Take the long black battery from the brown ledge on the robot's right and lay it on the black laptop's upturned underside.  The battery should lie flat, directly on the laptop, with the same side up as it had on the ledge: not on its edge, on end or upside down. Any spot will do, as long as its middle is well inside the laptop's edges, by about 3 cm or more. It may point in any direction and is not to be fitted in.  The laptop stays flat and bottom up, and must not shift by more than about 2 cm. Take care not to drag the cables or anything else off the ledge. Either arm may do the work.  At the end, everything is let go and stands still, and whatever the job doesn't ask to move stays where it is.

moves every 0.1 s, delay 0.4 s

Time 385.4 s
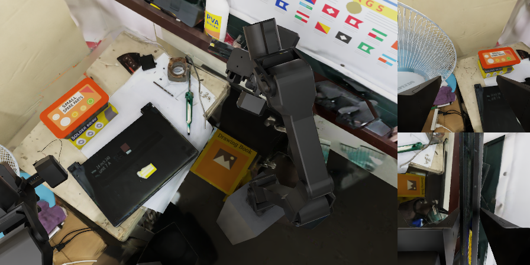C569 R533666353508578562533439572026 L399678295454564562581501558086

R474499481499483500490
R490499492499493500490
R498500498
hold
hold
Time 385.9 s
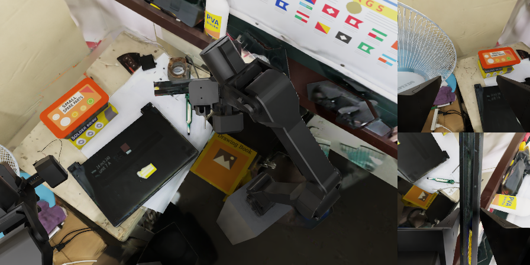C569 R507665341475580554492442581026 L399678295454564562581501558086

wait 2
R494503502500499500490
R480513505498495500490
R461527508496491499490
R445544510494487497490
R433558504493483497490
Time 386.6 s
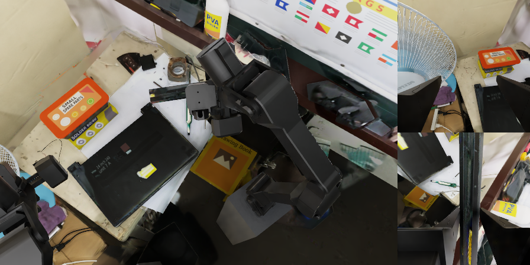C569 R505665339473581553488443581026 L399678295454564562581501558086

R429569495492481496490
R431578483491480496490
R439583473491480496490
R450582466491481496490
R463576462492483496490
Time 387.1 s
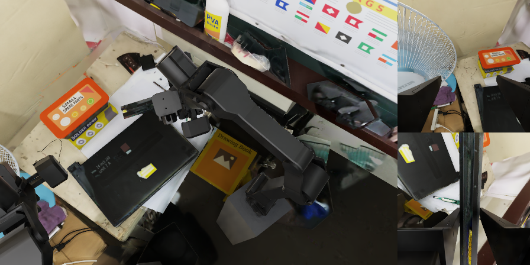C569 R482685342467586539471451582026 L399678295454564562581501558086

R475565463494485496490
R486549470496489497490
R493530481497493498490
R497512492
R499502498
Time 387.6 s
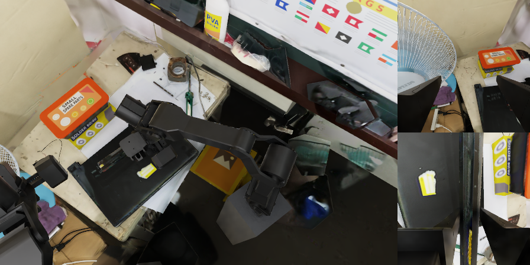C569 R457725327464592515442466574026 L399678295454564562581501558086

hold
hold
hold
R500502501
R500505500
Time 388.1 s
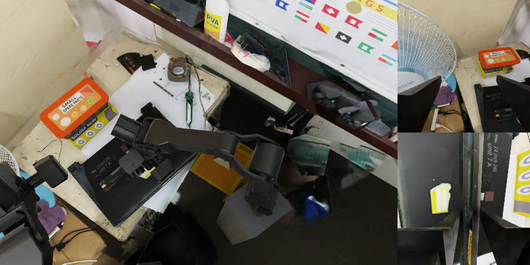C569 R455735320466594508436470570026 L399678295454564562581501558086

R500506500
R500506500
R500505500
R500505499
R500505499
R501506500
R501505500
R500505500
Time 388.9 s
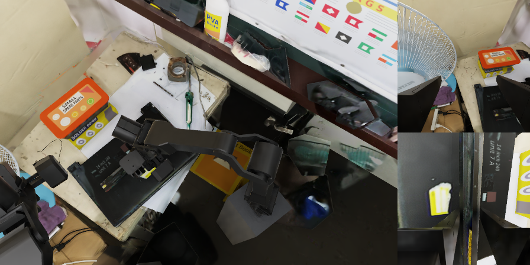C569 R455737320465593509436470570026 L399678295454564562581501558086

R500505500
R500504500
R501505499
R501504500
R500502500
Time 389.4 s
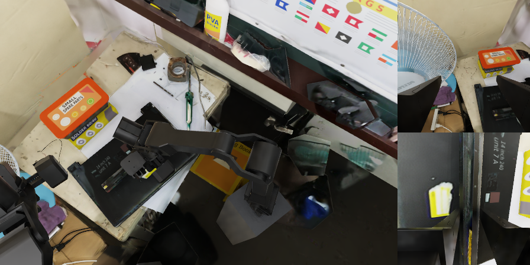C569 R455740320465593509436470570026 L399678295454564562581501558086

hold
hold
hold
hold
hold
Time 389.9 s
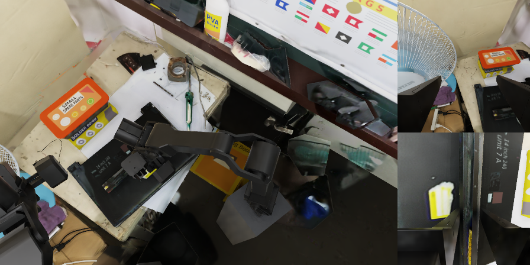C569 R455741320466593509436470570026 L399678295454564562581501558086

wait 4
R500500500500500500514
R500500501500500500505
hold
R500501500500500500493
hold
hold
hold
R500500500500500500508
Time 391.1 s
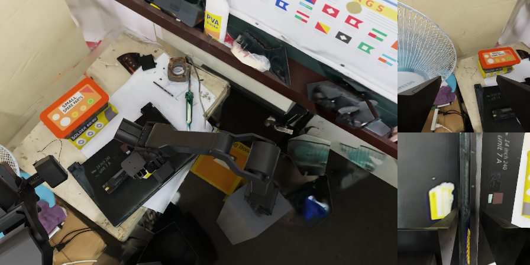C569 R455741320465593508435470570031 L399678295454564562581501558086

R500499500500500500508
R500497499500500500517
R500496501500500500511
R500493500500500500514
R500490500500500500506
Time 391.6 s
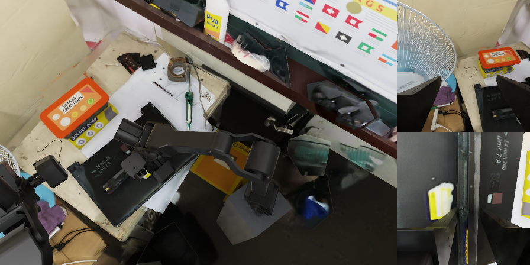C569 R455741320465593508436470570038 L399678295454564562581501558086

R500487500
R501487500
R500486500
R500486499
R500485499
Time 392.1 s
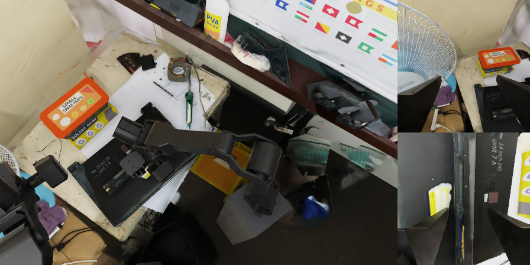C569 R455738320465593508436470570061 L399678295454564562581501558086

R501485500
R500486500
R500487500
R501492500
R501497499
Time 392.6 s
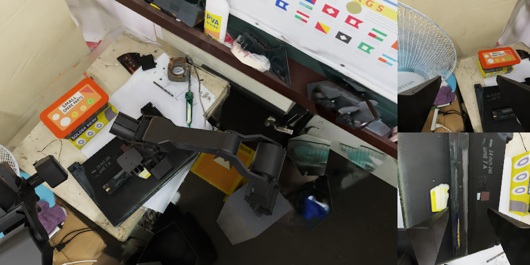C569 R455731320465593508435470570060 L399678295454564562581501558086

hold
hold
hold
hold
hold
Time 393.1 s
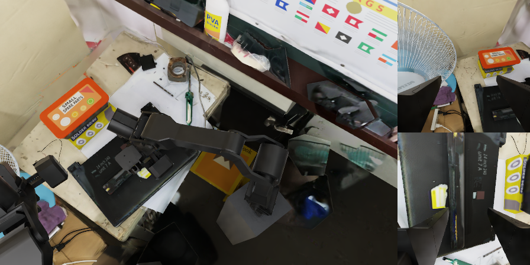C569 R454727320465593508436470570060 L399678295454564562581501558086

hold
hold
hold
hold
hold
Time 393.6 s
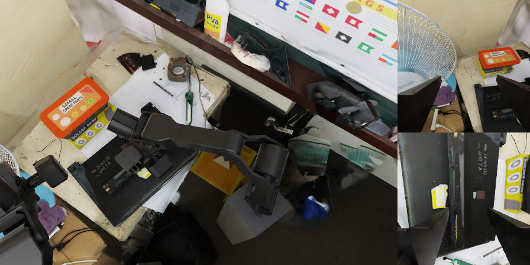C569 R455727320465593508435470570060 L399678295454564562581501558086

hold
hold
hold
hold
hold
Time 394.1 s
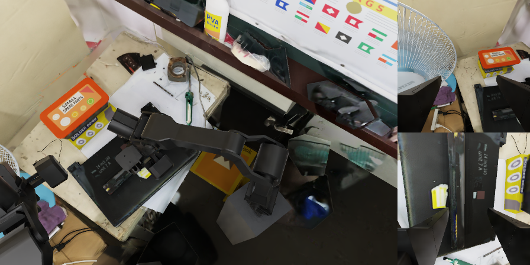C569 R455727320465593508435470570060 L399678295454564562581501558086

done
